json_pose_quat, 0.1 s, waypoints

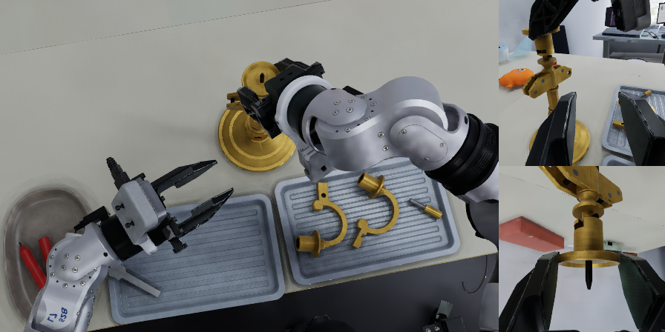R 375 -9 201, 63 30 -72, -42 91 1, 44. L 285 60 160, 35 -94 -1, -94 -35 0, 33. Camera 142 50 822, 22 -4 -97, -19 -98 0
{"right": {"position": [0.375, -0.009, 0.201], "rotation": [0.366, -0.196, 0.906, 0.087], "gripper": 0.044}, "left": {"position": [0.285, 0.060, 0.160], "rotation": [0.403, 0.584, -0.403, 0.579], "gripper": 0.033}}

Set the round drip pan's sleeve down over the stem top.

{"right": {"position": [0.375, -0.007, 0.199], "rotation": [0.376, -0.201, 0.900, 0.093], "gripper": 0.031}, "left": {"position": [0.286, 0.059, 0.160], "rotation": [0.404, 0.580, -0.404, 0.580]}}
